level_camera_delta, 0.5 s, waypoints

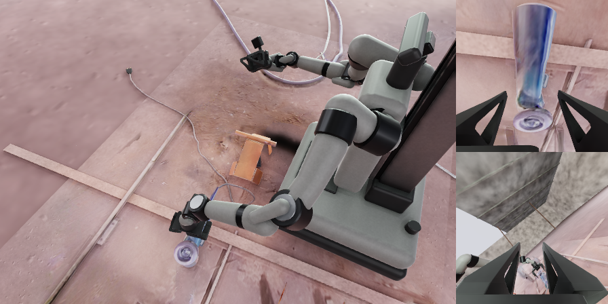R 70 771 1089, -73 -50 -46, -67 66 35, 39. L -130 1053 454, 5 100 2, 96 -4 -27, 90. Camera 1145, 0 79 62, 100 0 0

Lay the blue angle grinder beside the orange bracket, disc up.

R500500500500500500501 L499546501500500502501
